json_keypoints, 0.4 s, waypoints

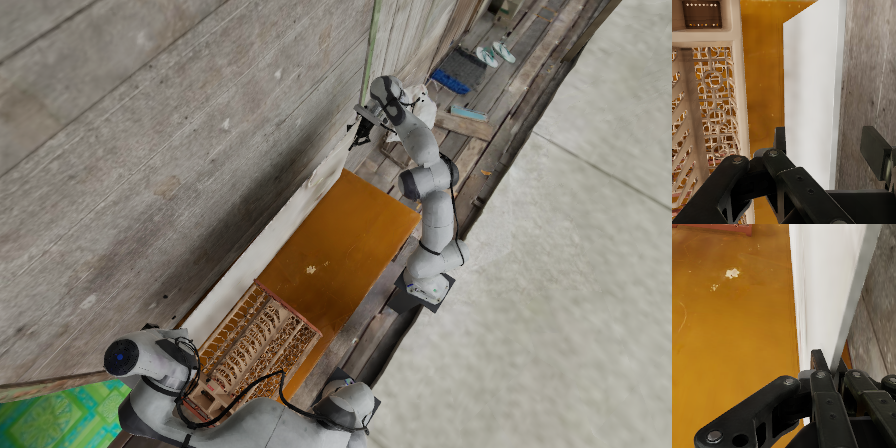R 589 -546 339, 7 83 -56, 99 0 13, 7. L 532 453 548, 21 1 -98, 98 0 21, 57. Camera 119 186 1576, 22 -30 -93, -80 -60 0
{"right": {"points": [581.2, -645.5, 406.4, 576.1, -546.4, 337.6, 602.9, -546.3, 341.0]}, "left": {"points": [506.7, 452.4, 665.3, 570.1, 453.5, 556.3, 494.5, 453.2, 539.8]}}

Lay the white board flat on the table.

{"right": {"points": [581.0, -645.3, 406.3, 579.4, -546.8, 337.1, 599.3, -546.7, 339.7]}, "left": {"points": [515.1, 454.1, 654.1, 553.0, 454.4, 539.0, 520.4, 453.8, 533.1]}}
